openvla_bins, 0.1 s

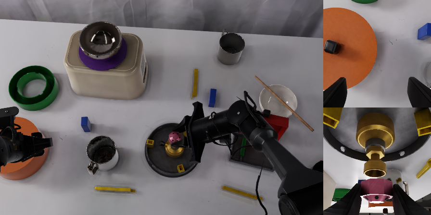R 44 82 924, -66 27 70, -8 90 -43, 35. L -337 94 837, -7 4 100, 99 -15 7, 67. Camera 981, 0 -44 -90

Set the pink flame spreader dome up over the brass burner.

128 128 129 128 128 128 1 128 128 128 128 128 128 173
